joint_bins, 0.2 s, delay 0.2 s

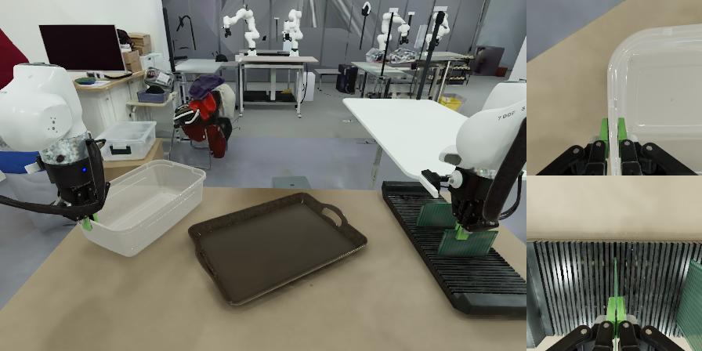R joints 19 -6 -21 -138 -2 133 -90, 478 -431 87, 1 0 -100, 100 -1 1, 3. L joints 12 -7 -9 -135 0 128 -62, 483 428 96, -1 0 -100, 91 -42 0, 12. Camera -51 24 515, 88 1 -47, 1 -100 1

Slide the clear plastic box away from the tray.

128 128 128 129 129 126 127 54 131 127 131 127 128 128 139 1
